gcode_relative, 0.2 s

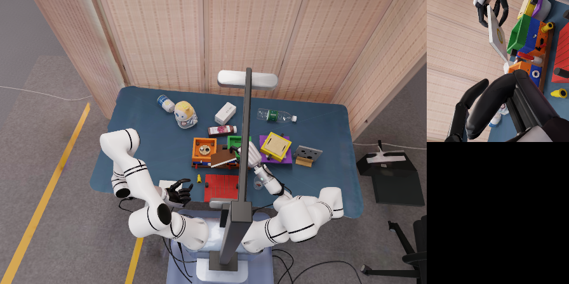R 371 -33 218, 16 83 -53, 56 37 74, 8, tips -14 96 114, -32 106 143, -32 73 91, -46 74 76, -62 80 65. L 228 145 207, 85 -52 -8, -24 -25 -94, 26, tips 17 90 117, 41 115 146, 35 74 84, 48 75 70, 64 78 60. Camera -183 38 1301, 49 1 -87, 4 -100 1

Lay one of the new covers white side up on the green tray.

T1 G91 G1 X-2.1 Y0.7 Z12.0 A4.1 B11.2 C1.4 S0.0
T2 G91 G1 X-18.2 Y33.1 Z-16.0 A2.5 B-2.6 C-0.6 S34.0
